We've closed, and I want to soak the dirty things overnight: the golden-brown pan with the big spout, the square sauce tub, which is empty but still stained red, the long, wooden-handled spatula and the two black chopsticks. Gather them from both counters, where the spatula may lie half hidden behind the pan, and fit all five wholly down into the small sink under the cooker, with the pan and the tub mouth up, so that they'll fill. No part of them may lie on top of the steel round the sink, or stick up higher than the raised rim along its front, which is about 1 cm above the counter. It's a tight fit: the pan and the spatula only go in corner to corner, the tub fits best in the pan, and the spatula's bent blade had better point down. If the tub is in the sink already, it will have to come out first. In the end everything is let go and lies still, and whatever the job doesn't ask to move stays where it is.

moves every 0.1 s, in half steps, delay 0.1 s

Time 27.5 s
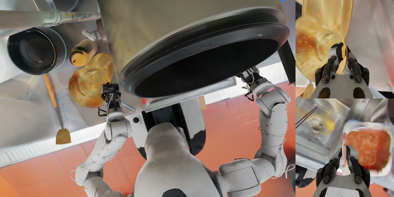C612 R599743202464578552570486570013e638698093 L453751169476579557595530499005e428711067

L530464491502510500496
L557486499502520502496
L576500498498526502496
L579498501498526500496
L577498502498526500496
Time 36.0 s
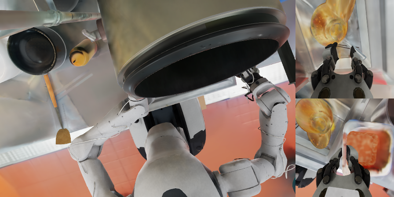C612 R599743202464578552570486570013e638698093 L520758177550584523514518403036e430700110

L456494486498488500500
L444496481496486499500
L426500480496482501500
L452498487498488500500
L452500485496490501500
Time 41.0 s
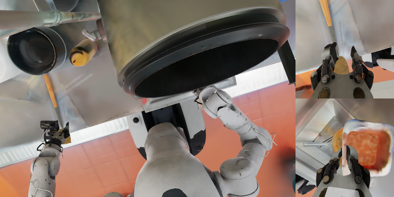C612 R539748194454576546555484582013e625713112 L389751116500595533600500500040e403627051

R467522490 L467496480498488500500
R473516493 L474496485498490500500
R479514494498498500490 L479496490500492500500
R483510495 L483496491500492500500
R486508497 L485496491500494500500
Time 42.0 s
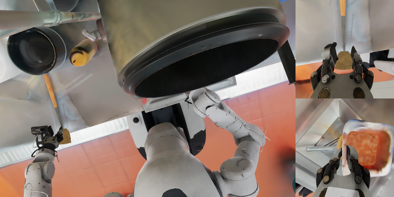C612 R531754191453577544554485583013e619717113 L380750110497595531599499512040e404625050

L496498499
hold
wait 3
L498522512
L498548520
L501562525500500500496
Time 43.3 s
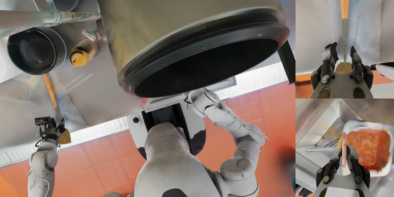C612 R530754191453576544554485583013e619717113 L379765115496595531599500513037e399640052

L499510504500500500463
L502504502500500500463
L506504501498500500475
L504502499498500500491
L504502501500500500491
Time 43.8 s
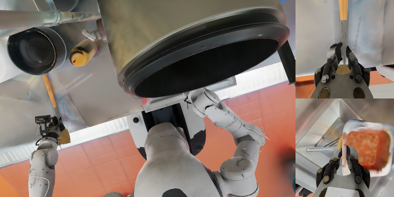C612 R530754191453576544554485583013e619717113 L379766116496595531599500513010e398642052

L504502501500500498491
L504502499
L504502499
L502502498
hold
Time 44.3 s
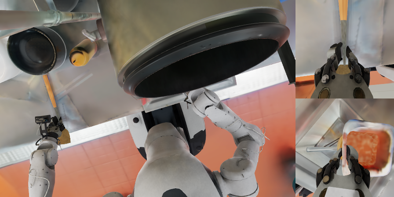C612 R530754191453576544554485583013e619717113 L379766116496595531599500513010e399641052

L503488496
L505476493
L500456492
L498444491
L520454514511510506491
L544472535522520510491
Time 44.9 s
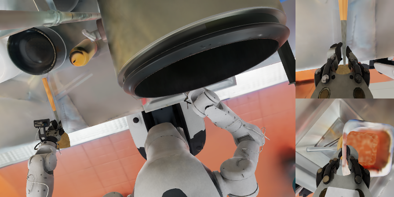C612 R530754191453576544554485583013e619717113 L381757115496594533599500511010e400634051

L545488531517516505491
L541488528517516507491
L546482539522520510491
L543486529517516505491
L541488528517516507491
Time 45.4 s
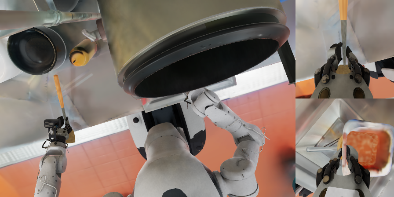C612 R530754191453576544554485583013e619717113 L393755123497587549600505496010e401632051

L546486535522520510491
L545488531517516505491
R502526498502496500490 L545490529517516505491
R505554497502494502490 L551486540523520508491
R510556490 L547490529517518505491
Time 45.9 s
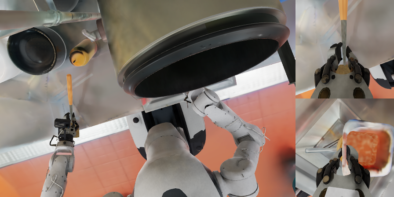C612 R530756192451575545553484583013e619717112 L403752131500578563598514483010e400634051

R508560491 L545488529519516506491
R501566496500498500490 L550484538523520508491
R501558492 L547490531517516505491
R503544493 L543488531519516506491
R501536496 L552484538525522509491
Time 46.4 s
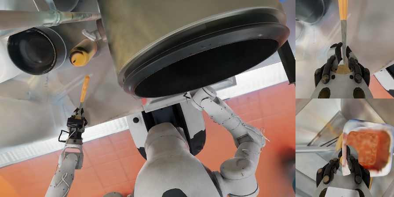C612 R530770191451575544552484584013e619717110 L416749140507565576592525470010e399640052

R501530494 L543488529517516505491
R501520494 L543488529517516505491
R500516498 L552484538525522509491
R503514496 L541486530519516506491
R502508498498500500516 L538486527519514506491
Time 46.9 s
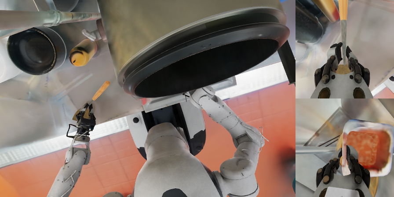C612 R530775191451575544552485584013e619717110 L428747147516553583585535461010e398648052

R502504498498500500516 L548482536527520509491
R502502498498500500513 L538486527519516506491
L536486527519516508491
L549482534526522511491
L538484527519514506491
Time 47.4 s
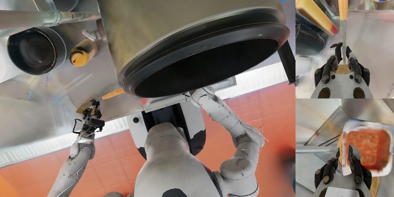C612 R531776191451575543552485584027e620717109 L441744154529537588575549455010e398657053

R515478487 L530486524517512505491
R530454473 L537482529523518508491
R529458475 L538482527521516506491
R523456476490504510500 L538482527521516506491
R523444476481508523500 L547480529527522509491
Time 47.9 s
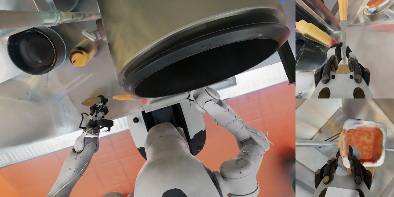C612 R535768187449575542552488584027e624714107 L450741158538526589567558454010e399666055

R519458487489506516500 L534484525519516506491
R509468485487506514500 L534484525521514506491e512540502
R494462477477508522500 L548480527527522509491e517550507
R491454474476512528505 L558480527531526508491
R485458473476512528505 L552480528531524510491
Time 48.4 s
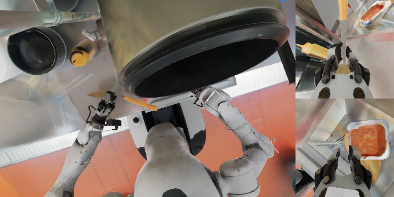C612 R536757182438571534558512580027e628711102 L462738163553511584554572456010e402677057

R492478480487506516500 L528484522519512506491
R491480484489506514500 L527484519517512505491
R486478479484506517500 L532486516519516508491
R486476479485506515500 L534486517519516506491
R492488486490504508500 L518492512512508502491
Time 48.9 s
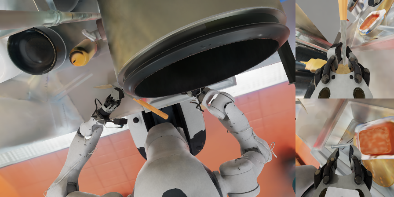C612 R532750177428564529559533573031e627711097 L472735168565500576544582462010e404685062

R494488489492504509506 L515492509509506504491
R494488489490504508506 L515490507511508504491
R494488491491504506500 L515490509512508502491
R495490493493502507500 L513494508507506503491
R495490493495502507500 L511494508507506503491
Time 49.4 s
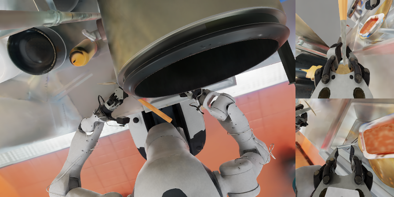C612 R531746174425561526559543569036e626711095 L477733169570496571540585466010e406689065

R497492493495502505500 L511492508507506503491
R496492491495502505500 L509494508508506501491
R497492493495502505500 L509492506508506501491
R499496496 L505496505
L501496504
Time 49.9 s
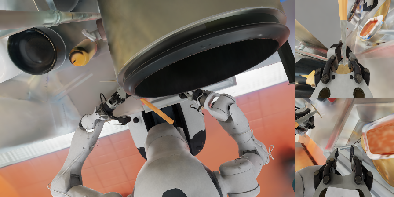C612 R530744173422558525557549566036e625711094 L480733170573493568537588469010e407691068

L498496502
L498496502
L498496502
L498496502
L498496502
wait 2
R494482491486502510500 L523492506511510504491
R487464483474506519500 L546486513525520509491
R488452488473508523506 L559482521529524508491
R491450492471506523506 L559484521529526508491
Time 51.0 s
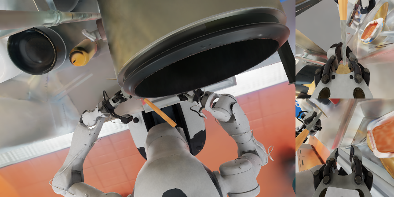C612 R528740170418553519554562557037e624712093 L486730172580489559530592477010e409694072

R495452495470504521506 L557484521529526508491
R496450499470504521500 L557486523529524510491
R499470504484504511500 L535492517515514505491
R501476506486504510500 L532490514513512505491
R498470500481502513500 L535494511515516505491
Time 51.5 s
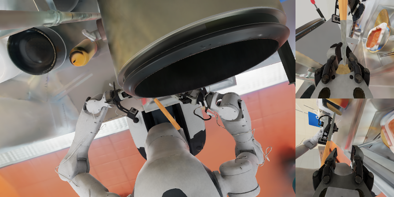C612 R527729168411543511544581538044e621714094 L498727176591484539520598492010e416700085

R500470502482502511500 L538488513518516503491
R501484504491502506500 L521496510510508502491
R501486504493502505506 L517498507507506503491
R500484502491500506506e510496512 L517498505507508503491
R499484504491500506500e514494513 L521494508508508501491
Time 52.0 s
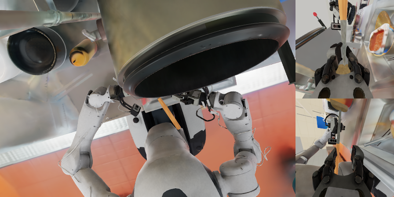C612 R526723168407537507537589527047e620715095 L504725177595484528517599501010e419701092

R501492504493502503500 L517496507508506501491
R500492502493502503500 L515498505506506501491
R500488502493500505500 L513498505506504501491
R500488502495500505500 L513498505506504503491
R501490504495502503500 L513498505504506503491
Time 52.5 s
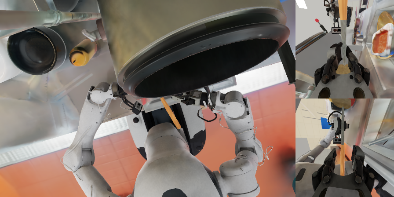C612 R526720167406534504534592520049e621715096 L508724178596484521515599507010e422702097

R500494502e511494506 L507498503
Re511494506 L504500503
hold
hold
hold
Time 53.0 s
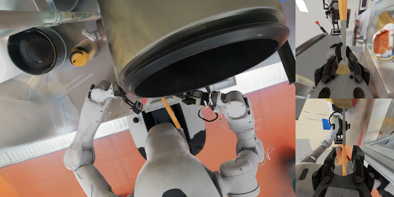C612 R526719168406533504533593518049e621715098 L509724179597484519515599508010e423701098

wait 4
R473510501
R445520502
R433520501
R433518501
R444514504
R457510502
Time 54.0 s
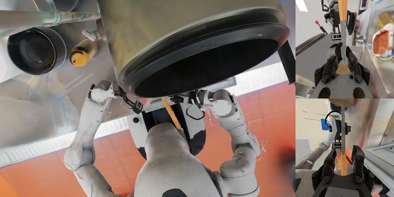C612 R514724168406533505534592519049e617718101 L509724179597484519515599508010e423701099

R479504504500502502460
R491500502500502502460
R499500504500500502463
R500502502500500500482
R500500500500500500486
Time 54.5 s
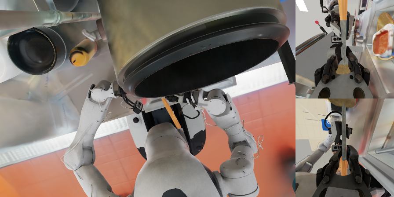C612 R510725168405532505532593518014e614720102 L509724179597484519515599508010e423701099

R500500500500500500486
R500500500500500500486
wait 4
L500500500502500500540
L500500500502500500540
L500500500500500500534
L500502500500500500515
hold
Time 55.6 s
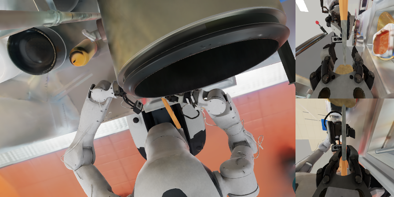C612 R510725168406532505533593518014e614720102 L509724179597484519515599508048e423701099

hold
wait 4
L476504496
L453508491
R507508507512494492490 L430514491
R513516515524488482490 L425514488
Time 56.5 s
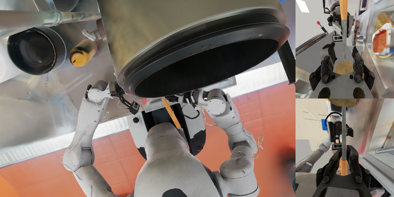C612 R510726168406534504534592521014e615719104 L502725177597483518515598509049e421701097

R512512514519492487490 L452510495
R510512512519490487490 L476504499
R513520515524488480490 L488496498
R519520520531486477490 L482496497
R519518520531484477490 L480494496
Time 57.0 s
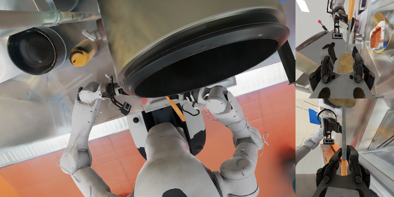C612 R513730172412547504544579543014e619717112 L494726176597484519515599509049e419699095

R519520520531484477490 L480494496
R518520522531484477490 L478494496
R520524524529484477490 L476492496
R521524526529486477490 L474492495
R523526529529486477490 L474492495
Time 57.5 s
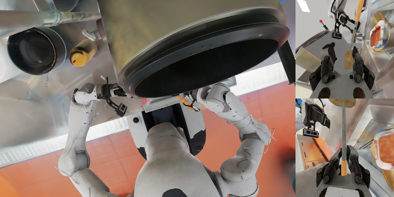C612 R518736176421561506549557565014e623714120 L490725175597484519515599509049e417698094

R523526527529484477490 L472492495
R527528530529484475490 L472492497
R529530532529484475490 L472492497
R528532534529484475490 L472494497e484482497
R528532536527484477490 L470494496e482480497
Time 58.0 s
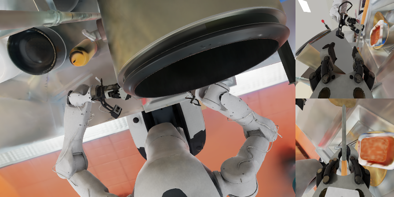C612 R524743183434574513548528584014e626710127 L484723174597483519515598509049e414696092

R528532536527484477490 L471496494
R529534538527486477490 L472494495
R528530534524486478490 L474494497
R523526529522488482490 L476494498
R518520524517490485490 L480494498
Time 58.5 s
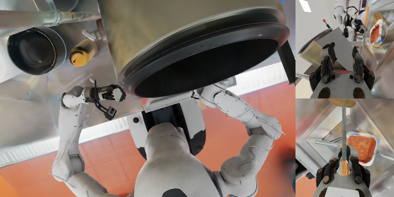C612 R531752191448582523538499592014e627707131 L478722172597484518515598509049e412693091

R512512514510496492490 L488496500
R510508514509496494490 L490496500
R510508514510496492490 L490496500
R510510514508496491490 L487496502e491486502
R508506514507496493490 L489496502e491484504
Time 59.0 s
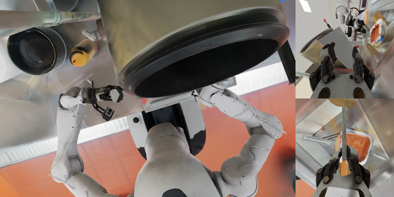C612 R534755194453584528532487594014e628706132 L475721172597484519515598509049e411692091

R508506514507496495490 L492500499
R508506512507496495490 L492500499
R510508512507498493490 L492500499
R506506511507498495490 L492500499
R503502507 L494498499
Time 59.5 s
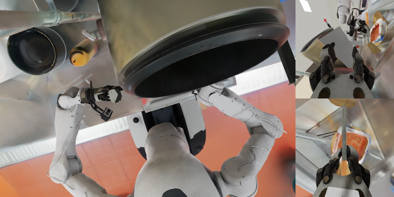C612 R536758196457585531529481594014e628706133 L474720172597484519515599509049e410691091

R501498504 L496498501
R501498504
R501498504
R501498504
R501498504
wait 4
R502524500
R504548501496500499490
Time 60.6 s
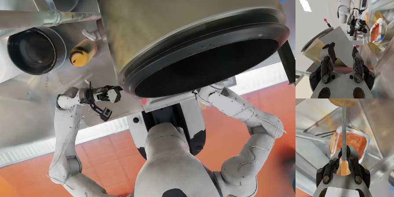C612 R536758198457584533528478593014e628706133 L473720172597484519515599509049e410691091

R505566493494500499490
R501564494
R500548492
R500532492
R499520496
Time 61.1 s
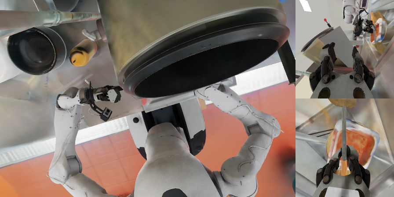C612 R537770198457585531528480594014e626708131 L473720172597484519515599509049e410691091

R499518494
R499512494
R501510492
R501510492496500499514
R501510492496500499510
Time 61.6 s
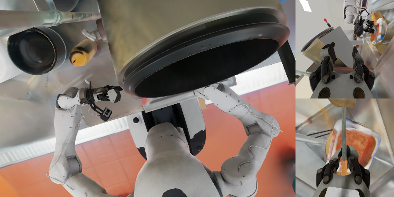C612 R536772198457584532528480594014e626708131 L473720172597484519515599509049e410691091

R501510492496500497508
R501504496
R498500498
hold
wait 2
R512474492
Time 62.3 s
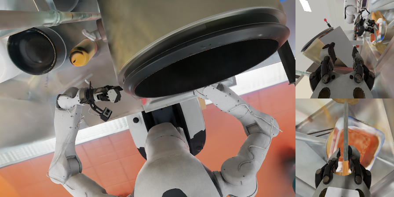C612 R537773197458585530528481594023e626708131 L473720172597484519515599509049e410691091

R523450484
R534426482502500500513
R536416480502500500513
R534408482502498498532
R529406485502498498526
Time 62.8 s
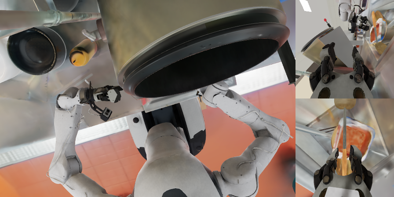C612 R542758192457585529528482594039e634701130 L473720172597484519515599509049e410691091

R517442495502500498516e519478495
R510480502e505498493
hold
hold
hold
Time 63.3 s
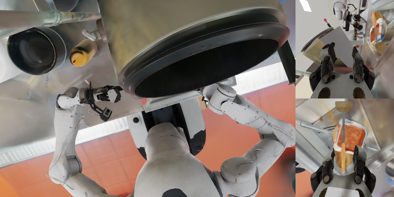C612 R545748191457585530528481594059e637697129 L473720172597484519515599509049e410691091

hold
hold
hold
hold
hold
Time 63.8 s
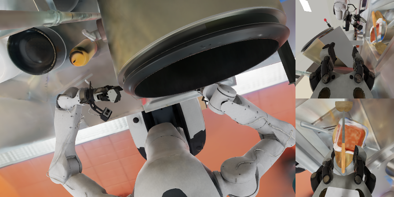C612 R545748191457585530528481594059e638697129 L473720172597484519515599509049e410691091

hold
hold
hold
hold
hold
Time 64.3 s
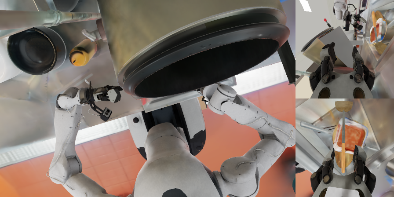C612 R545748191457585530528481594059e638697129 L473720172597484519515599509049e410691091

done
